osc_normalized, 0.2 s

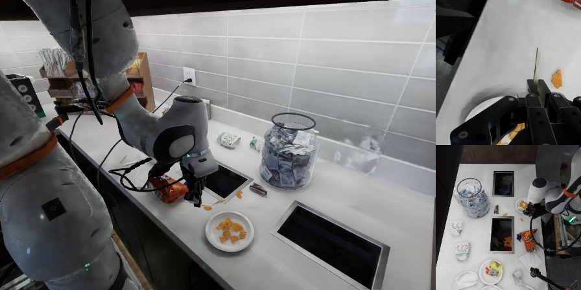R 316 63 74, 1 1 -100, 87 50 2, 8. Camera 16 -346 574, 60 62 -50, 72 -70 -1

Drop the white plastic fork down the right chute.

[0.058, -0.092, 0.021, 0.008, 0.001, -0.019, 1.00]
